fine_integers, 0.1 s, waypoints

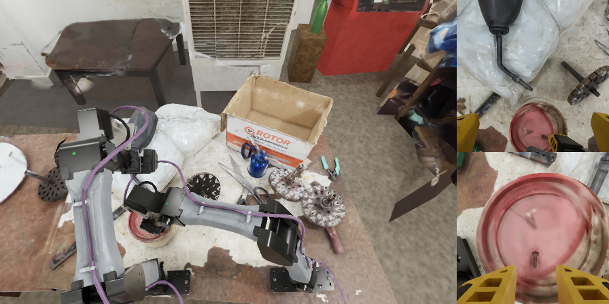R 163 239 157, 17 43 -89, 92 -40 -1, 29. L 275 272 323, 49 -1 -87, -1 -100 1, 93. Camera -83 20 899, 56 -2 -83, -2 -100 1
16326,23869,15728,-23549,-15412,-5625,2867,27512,27181,32294,30271,-77,7866,9300

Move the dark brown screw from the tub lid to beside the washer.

16229,23775,12880,-24392,-14914,-4878,2299,27510,27180,32298,30271,-77,7868,9300
